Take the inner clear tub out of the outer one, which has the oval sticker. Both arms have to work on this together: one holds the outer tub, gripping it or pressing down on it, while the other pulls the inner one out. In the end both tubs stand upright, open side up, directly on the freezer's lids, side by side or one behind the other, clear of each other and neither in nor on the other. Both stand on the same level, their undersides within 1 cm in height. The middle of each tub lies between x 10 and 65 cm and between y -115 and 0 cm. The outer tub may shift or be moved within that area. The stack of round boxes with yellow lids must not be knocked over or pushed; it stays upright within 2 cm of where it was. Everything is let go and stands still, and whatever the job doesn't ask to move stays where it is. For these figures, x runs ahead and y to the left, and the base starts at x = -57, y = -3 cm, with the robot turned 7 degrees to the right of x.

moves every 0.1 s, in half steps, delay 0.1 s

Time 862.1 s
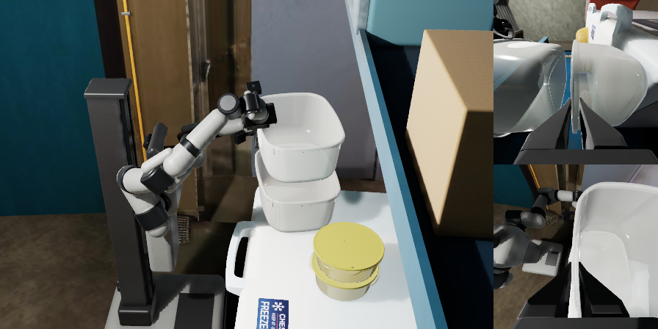C534 R506734648498576565599491513011e435738585 L519779686528500404501600500013e437817764

hold
R496492502e504504494
R496494502e504504494
hold
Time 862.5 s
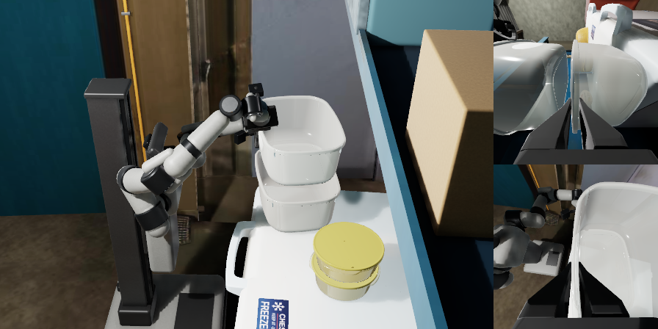C534 R507735648498575566599491513011e435739585 L519779686528500404501600500013e437817764

R504510494 L506500498
R500504494 L512500498500498500490
R492496492500502500490 L526500493
R488490490500504496490 L540500493500494500490
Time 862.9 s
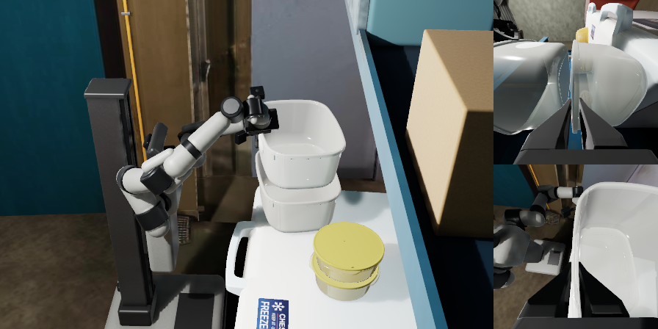C534 R507737647497576565599494512011e434739585 L521779686528500404501600500013e439816764

R484490484500506496490e484504484 L558498493500492500490
R483496476500506500490e482508480 L570498491500490498490
R486500476502508500490 L578496492502490498490
R485502474500510500490 L578496490500490498490
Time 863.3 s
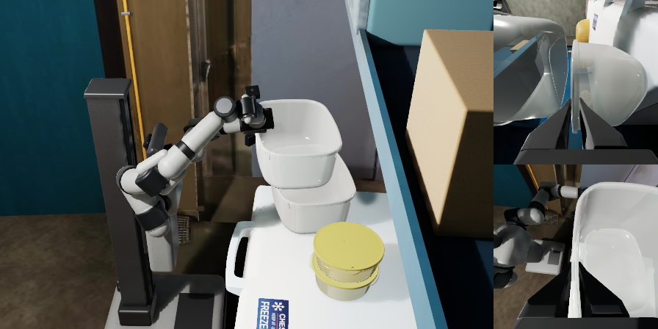C534 R504736644500576565599493509011e431739583 L532779683532500405500600500013e445810763

R486498482500506498490 L558496493500492498490
R486494484500506498490 L554496491500494500490
R484498480500506498490 L564496489500494500490
R486498484500506498490 L556498491500494500490
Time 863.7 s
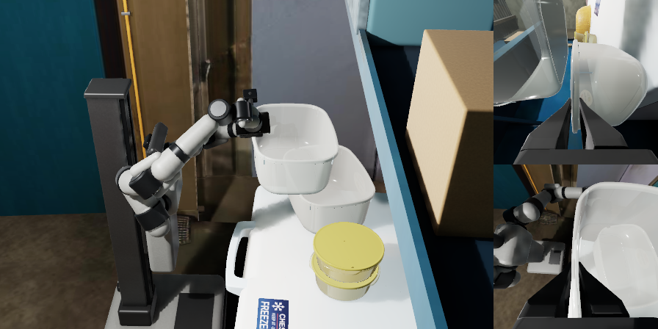C534 R502736639502576565600494504011e427739581 L544779682537501407501600501013e455811759

R486496482500506498490 L556496489500494498490
R486498480500508500490 L564496487500494498490
R488500484500506500490 L554498489498494500490
R486498482500506500490 L550494485498496500490
